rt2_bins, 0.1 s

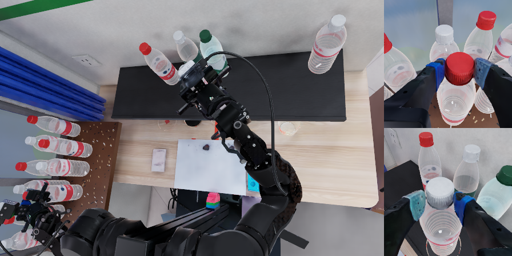R 406 -7 404, 71 65 -27, 68 -73 1, 30. L 35 572 333, 34 90 -27, 94 -35 1, 30. Camera 151 -212 897, 20 34 -92, 8 -94 -33

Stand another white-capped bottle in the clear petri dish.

0 127 128 125 129 128 128 255 128 128 124 128 128 128 255
